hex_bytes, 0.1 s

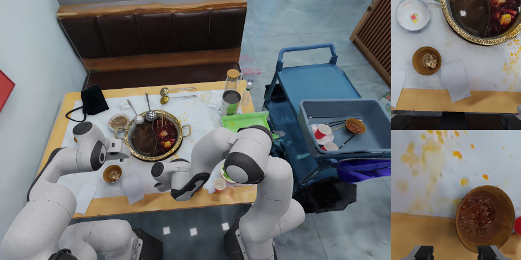R -108 1132 373, 28 96 6, 93 -28 23, 38. L -414 902 418, 2 100 0, 99 -2 11, 78. Camera 1258, -2 84 54, 100 2 0

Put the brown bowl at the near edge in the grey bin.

800800800800800800823800800800800800800000
